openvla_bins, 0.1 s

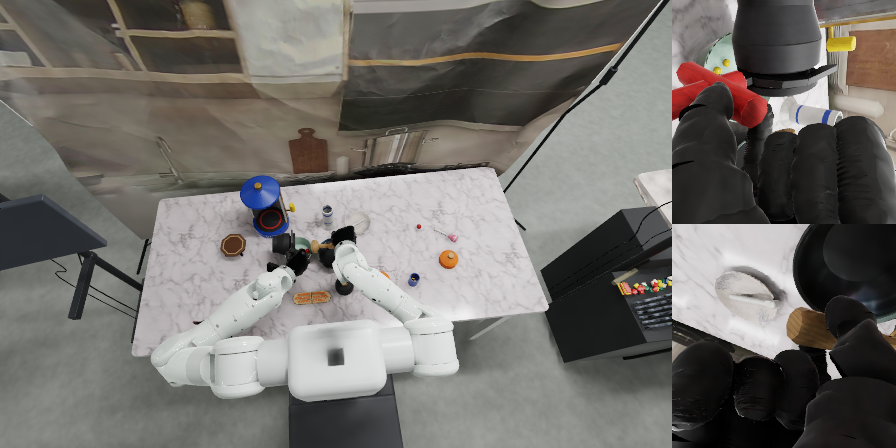R 10 79 1359, -25 42 87, -14 88 -46, 17, tips 8 -146 196, -5 -161 185, -12 -132 120, 20 -127 119, 24 -145 107. L -163 136 1335, -32 11 94, 66 -68 30, 18, tips -8 139 208, -3 162 190, -15 134 118, 3 130 109, 11 131 104. Camera 1367, -3 -48 -88

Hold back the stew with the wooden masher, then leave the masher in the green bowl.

128 128 128 128 128 128 1 128 128 128 128 128 128 128 128 128 128 128 128 128 128 128 123 127 127 129 140 122 0 128 128 128 128 128 128 128 128 128 128 128 128 128 128 128
